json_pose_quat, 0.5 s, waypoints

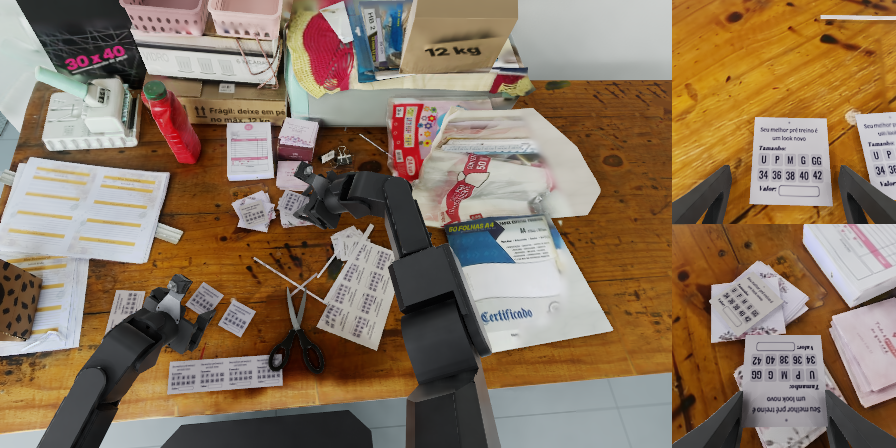R 574 -121 46, 27 65 -71, 92 -39 -1, 49. L 383 94 13, 57 -42 -71, -59 -81 0, 68. Camera 148 -87 821, 44 -12 -89, -9 -99 8
{"right": {"position": [0.574, -0.121, 0.046], "rotation": [0.216, -0.772, -0.508, -0.316], "gripper": 0.049}, "left": {"position": [0.383, 0.094, 0.013], "rotation": [0.118, 0.878, -0.285, 0.365], "gripper": 0.068}}

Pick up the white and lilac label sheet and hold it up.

{"right": {"gripper": 0.038}, "left": {"position": [0.381, 0.092, 0.006], "rotation": [0.120, 0.879, -0.286, 0.362], "gripper": 0.041}}
